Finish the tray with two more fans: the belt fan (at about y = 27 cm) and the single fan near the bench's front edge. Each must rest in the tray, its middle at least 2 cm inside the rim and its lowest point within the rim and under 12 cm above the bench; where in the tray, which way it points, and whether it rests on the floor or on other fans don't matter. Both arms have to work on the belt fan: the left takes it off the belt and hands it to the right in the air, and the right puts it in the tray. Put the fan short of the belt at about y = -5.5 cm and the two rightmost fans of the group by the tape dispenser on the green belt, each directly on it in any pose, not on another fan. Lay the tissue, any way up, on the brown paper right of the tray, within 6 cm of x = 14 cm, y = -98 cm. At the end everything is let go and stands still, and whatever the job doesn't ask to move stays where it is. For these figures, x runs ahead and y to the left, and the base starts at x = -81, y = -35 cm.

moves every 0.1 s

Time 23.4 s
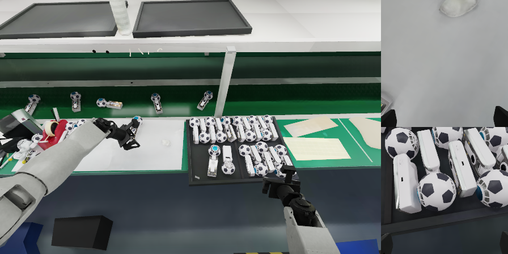C551 R591681324509564576599500488089e573647175 L427690380545586525550500413079e391608264 E500551

L495498505
L497498504
L499498502
hold
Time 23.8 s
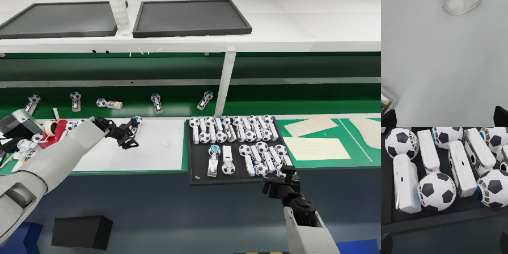C551 R591681324509564576599500488089e573647175 L426690381545586525549500413079e391607265 E500551

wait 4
B505504500
B509507500
B512511500
B514513500
B515514500
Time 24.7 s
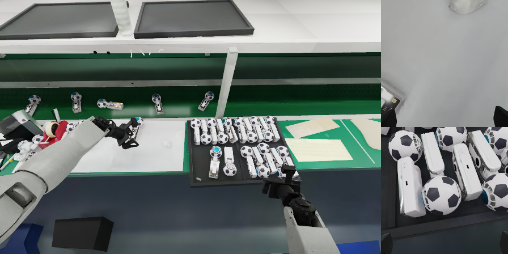C551 R593680322510564576599500487089e574646172 L429688380545586525549500413079e393606264 E500551

B515514500
B515514500
B515514500
B514514500
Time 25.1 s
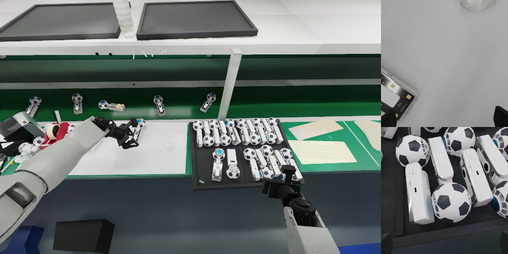C550 R589684326511564576599500486089e570650177 L426692385545586525548500412079e389610270 E500551

B514514500
B514514500
B515514500
B515514500
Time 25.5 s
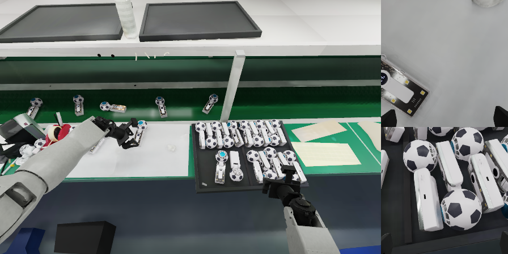C551 R589679323510564576599500488089e571645174 L425687380545586525549500413079e390605264 E500551

B515514500
B515514500
B514514500
B514514500
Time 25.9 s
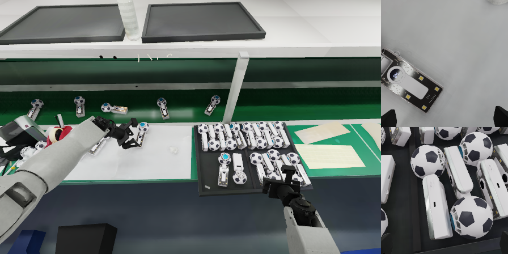C551 R591682324509564576599500488089e574648175 L427690381545586525549500413079e392608265 E500551

B514514500
B515514500
B515514500
B515514500
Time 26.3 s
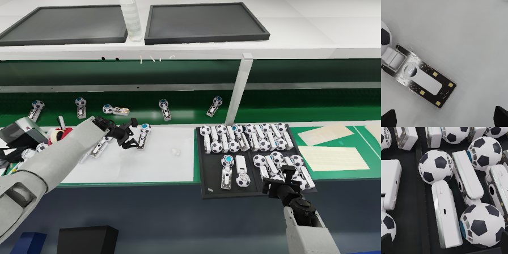C551 R586683319511564576599500486089e566649170 L423692378545586524548500412079e386609263 E500551

B515514500
B514514500
B514513500
B514513500
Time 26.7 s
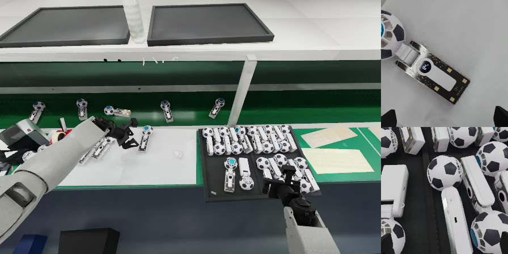C551 R585677323510564576599500488089e567643174 L421685380545586525549500413079e386603264 E500551

B515513500
B515514500
B515514500
B515514500
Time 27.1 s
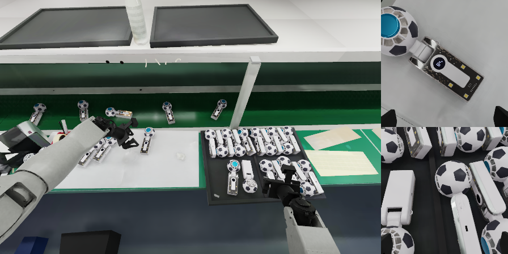C551 R586677322510564576599500487089e568643172 L422685379545586525549500413079e387602263 E500551

B515514500
B514514500
B514514500
B514514500
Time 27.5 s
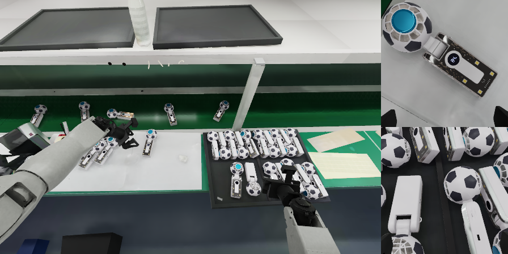C551 R592679326510564576599500488089e574645176 L427687382545586525549500413079e393605267 E500551

B515514500
B515514500
B515514500
B515514500
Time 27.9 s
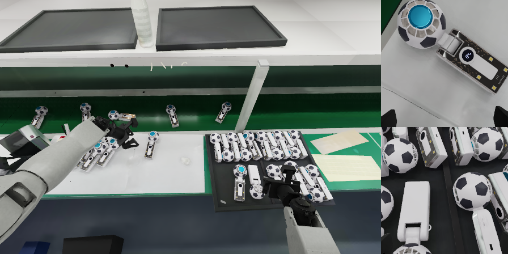C551 R587682320512564576599500484089e564648171 L424690383546586523546500411079e385608268 E500551

B514514500
B514514500
B514514500
B515514500
